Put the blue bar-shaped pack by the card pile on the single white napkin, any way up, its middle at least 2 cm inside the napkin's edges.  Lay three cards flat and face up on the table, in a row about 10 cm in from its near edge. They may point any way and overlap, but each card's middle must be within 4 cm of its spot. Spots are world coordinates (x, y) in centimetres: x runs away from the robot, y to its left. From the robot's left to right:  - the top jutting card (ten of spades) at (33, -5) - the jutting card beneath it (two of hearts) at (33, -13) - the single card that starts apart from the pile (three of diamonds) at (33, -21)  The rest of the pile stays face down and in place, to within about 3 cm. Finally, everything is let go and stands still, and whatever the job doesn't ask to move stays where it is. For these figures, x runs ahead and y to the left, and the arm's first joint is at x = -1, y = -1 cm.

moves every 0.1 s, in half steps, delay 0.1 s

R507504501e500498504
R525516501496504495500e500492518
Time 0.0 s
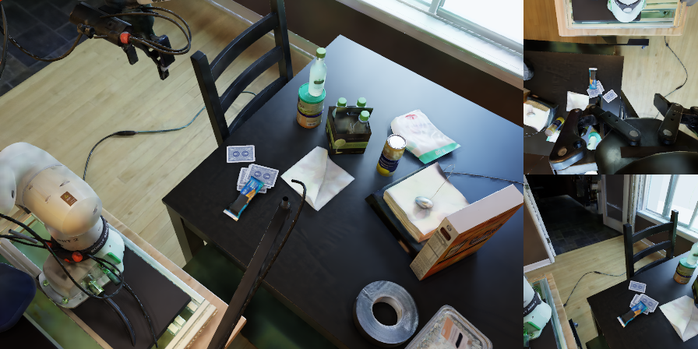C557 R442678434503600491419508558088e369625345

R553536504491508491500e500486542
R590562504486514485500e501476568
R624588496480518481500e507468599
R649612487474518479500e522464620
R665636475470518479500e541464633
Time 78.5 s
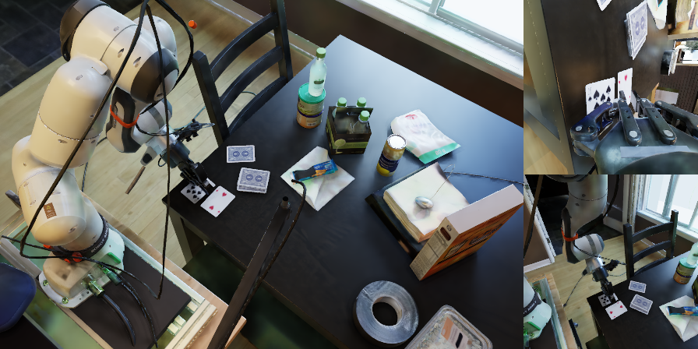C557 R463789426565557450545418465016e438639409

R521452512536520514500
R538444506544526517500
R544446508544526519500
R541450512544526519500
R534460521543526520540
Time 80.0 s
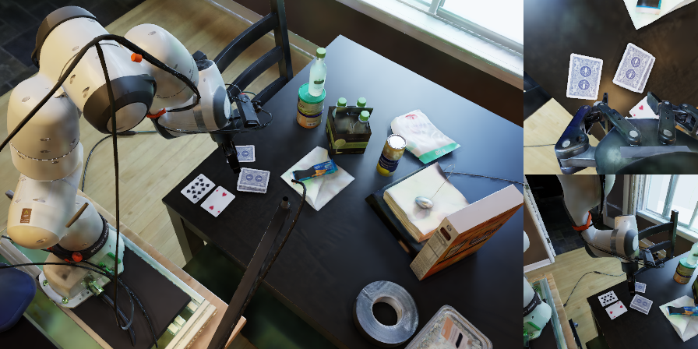C557 R483781445519597483522479405070e436630386

R516526576536532534500
R509528575528524526500
R504528569520514519500
R499524563514506511500
R496518557511502508500
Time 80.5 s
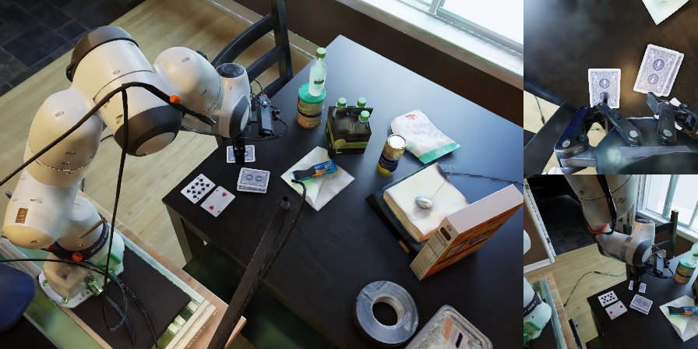C557 R485787455502600495507495400070e448638383

R497512550509502505500
R500508542506502504500
R502506537505502502500
R502506532
R503508530
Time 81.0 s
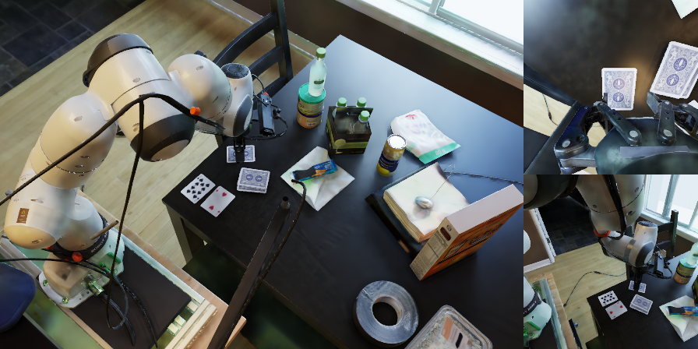C557 R485789460499600498508498400070e452642384

R503506525
R505502520
R505498515
R506496513
R505496511
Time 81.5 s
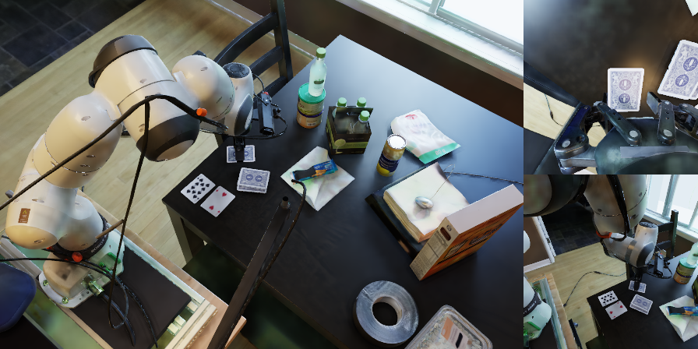C557 R484791463499600499507499400070e453644385

R504496509
R504496509
R503496505
R502496504
hold
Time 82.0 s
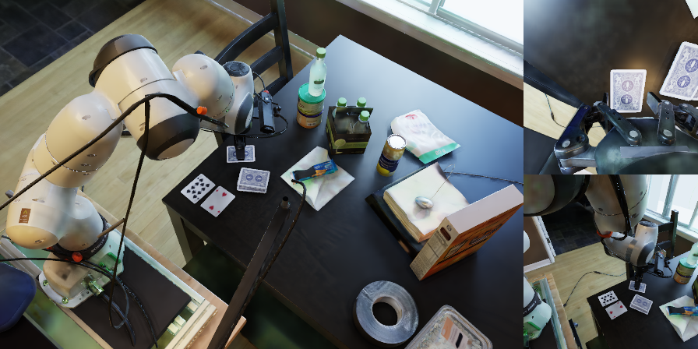C557 R485790464499600499507499400070e453644386

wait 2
R501506497
R501512497500502500500
R501516497
R500518500
R499520503
R500520504
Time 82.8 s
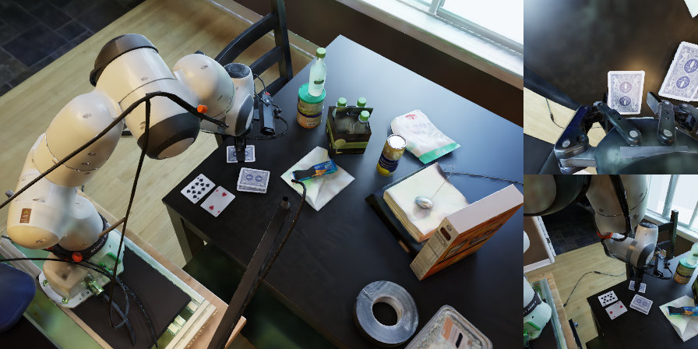C557 R485792463499600498506498400070e453644387

R500518504
R501514506
R501510506
R503508505
R503506505
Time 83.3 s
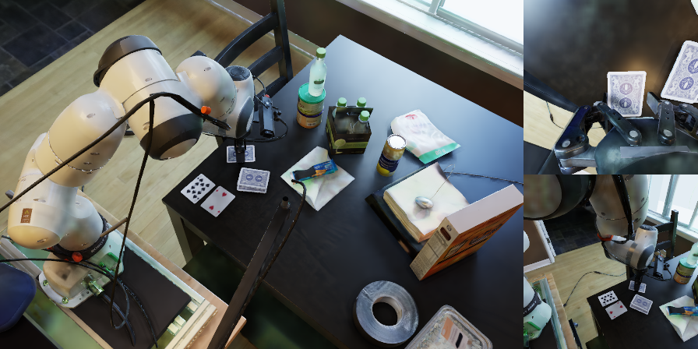C557 R485794463499600498506498400070e454646387

R501506506
R500504504
R499504503
hold
hold
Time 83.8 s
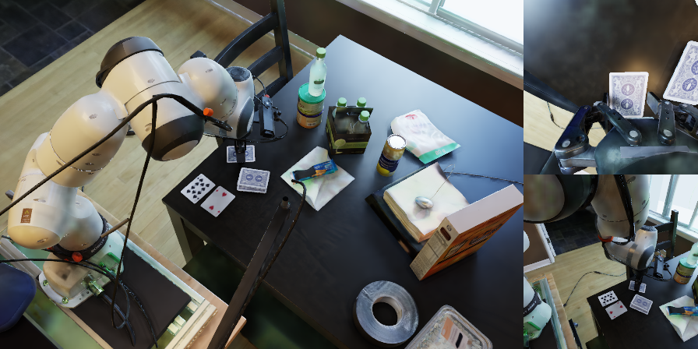C557 R485794463499600499506499400070e455646387

hold
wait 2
R500498500500500500494
R500498500500500500494
hold
hold
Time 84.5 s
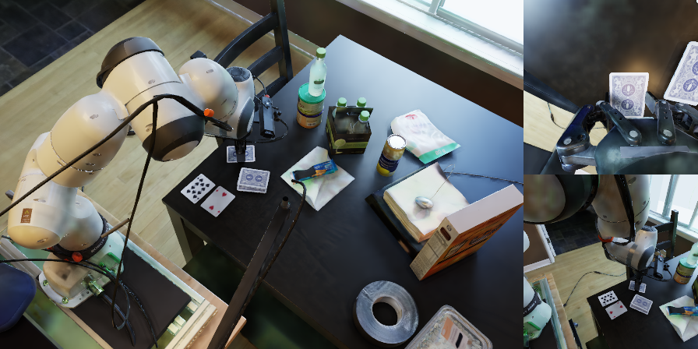C557 R485794464499600499506499400064e455646387

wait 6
R499498498500500500493
R499498498500500500493
R499498498500500500495
hold
hold
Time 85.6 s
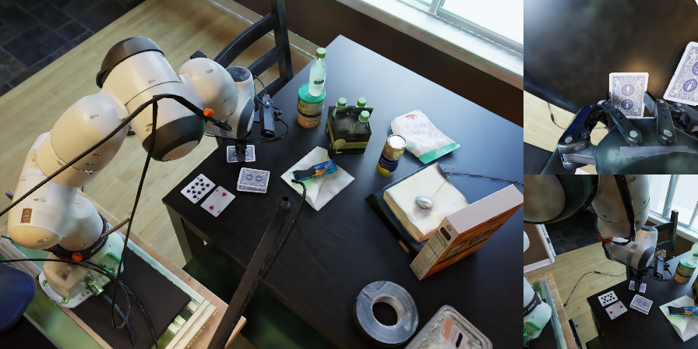C557 R485794464500600499506499400059e455646387

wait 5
R499486498
R499472498
R499452498
R497436495
R497448488
R495464485
R494482483
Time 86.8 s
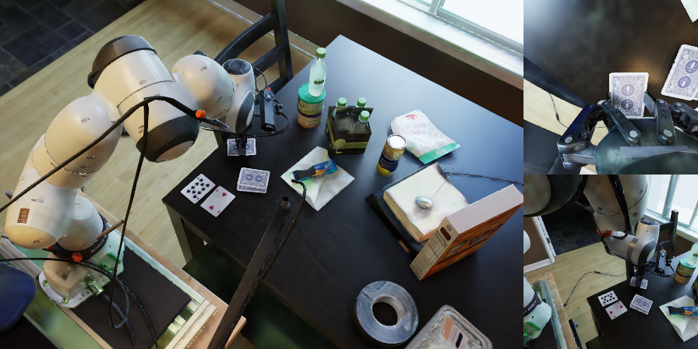C557 R486787465500600501505501400059e453643385

R490492485
R491494486
R496494491
R499494494
R501494497
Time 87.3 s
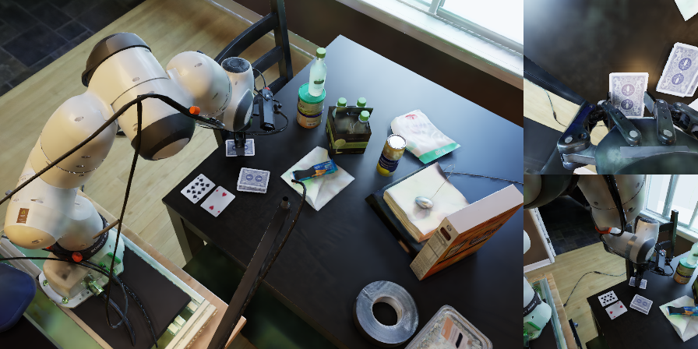C557 R485786464499600499506499400059e451642384

hold
hold
hold
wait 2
R503502479502512499500
R505502455502524499500
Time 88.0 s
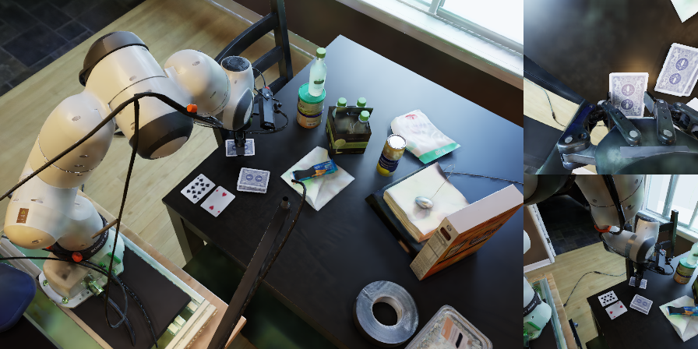C557 R485786463499600499506499400059e450641384

R508502434502536499500
R509500427502542499500
R510500424503544496500
R509498427503544496500
R505498451503534496500
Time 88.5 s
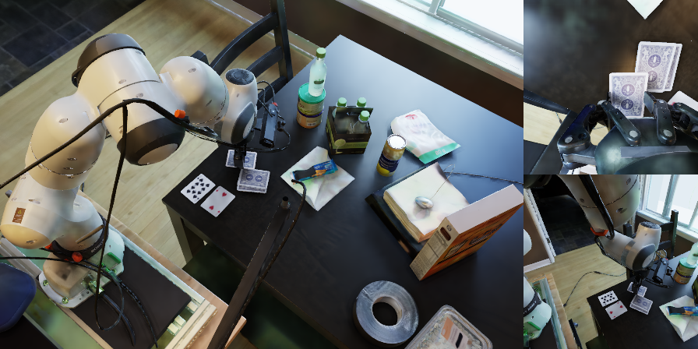C557 R487786450498600498484498401059e448638379

R504496456503532496500
R505496464503530496500
R506496466502528495500
R507498472502522495500
R506498484502560495500
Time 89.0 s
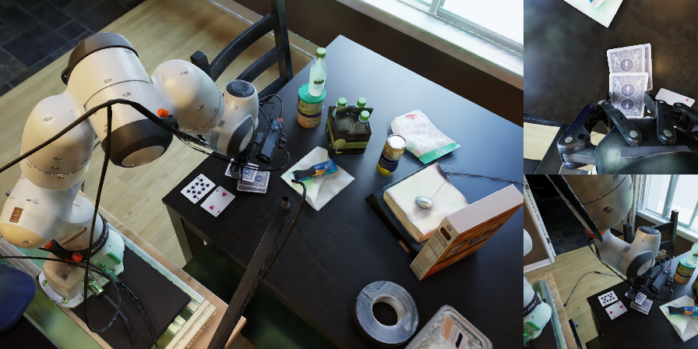C557 R487786441498600498469497405059e445635377

R505498496503598496500
R504498503502628495500
R504496509502642495500
R503496512499646494500
R503494512499650494500
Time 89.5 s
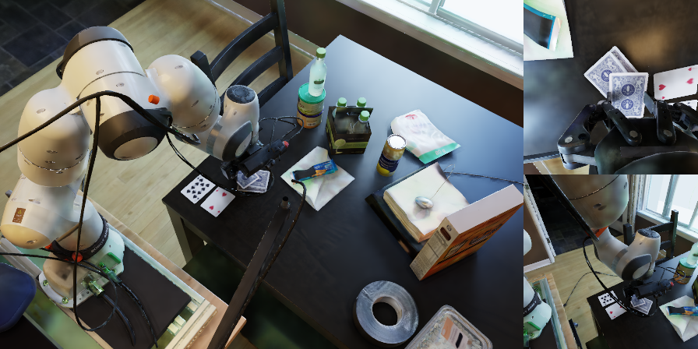C557 R488787439497600500419497442059e443633380

R504494509499650494500
R505494506499650494500
R505504506499618494500
R505512506500582496500
R505518506500554496500
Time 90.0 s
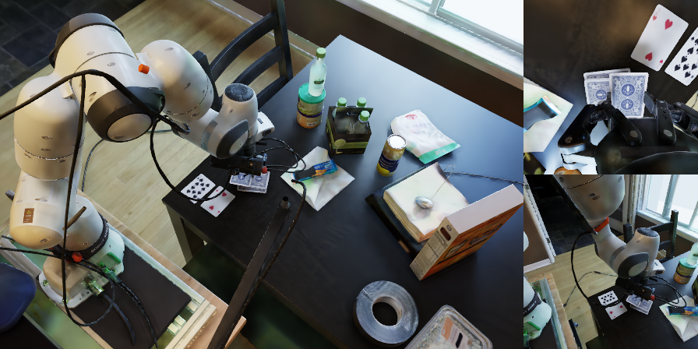C557 R488787439498600500404498528059e439632386

R504518505500536496500
R503522507503524496500
R502526510503514496500
R502526510503508496500
R502526510
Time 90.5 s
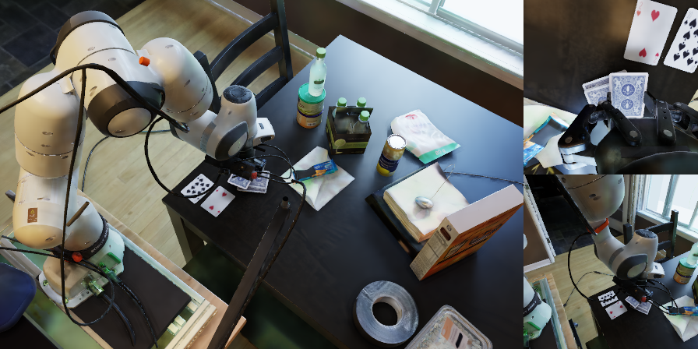C557 R488788438499600500409499542059e439632388

R503522512501502497512
R505520511501502497512
R505516511501502497511
R507516510
R507516510
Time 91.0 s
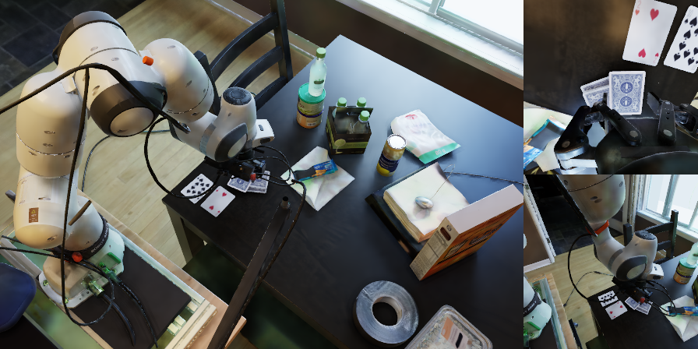C557 R487789438499600500410499543071e440633389

R507516510
R505514511
R506510508
R508506507
R506502504
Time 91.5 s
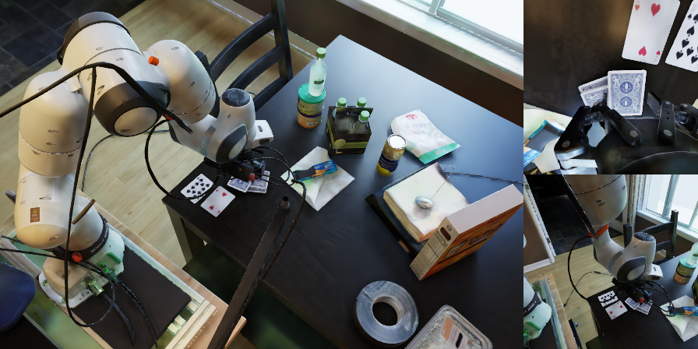C557 R488791439500600500410499544071e441634390

R505500502
hold
hold
hold
R496498497
R496498497
R496498497
R496498497
R496498497
R496498497
R496498497
R496498497
R496498497
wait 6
